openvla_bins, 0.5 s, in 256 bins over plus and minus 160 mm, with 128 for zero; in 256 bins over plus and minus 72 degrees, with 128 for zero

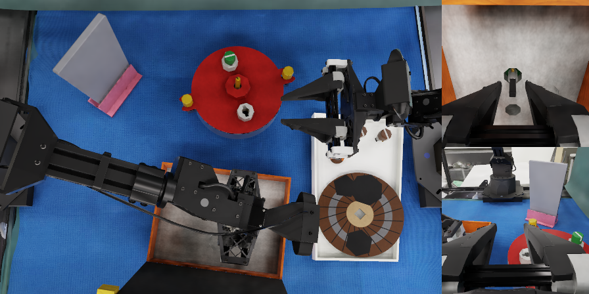R 107 -59 618, -100 0 2, 0 -98 21, 31. L 31 130 717, 2 22 98, -12 97 -21, 27. Camera 792, -2 -21 -98

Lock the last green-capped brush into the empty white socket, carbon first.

128 128 128 128 128 128 118 128 128 129 128 128 128 90
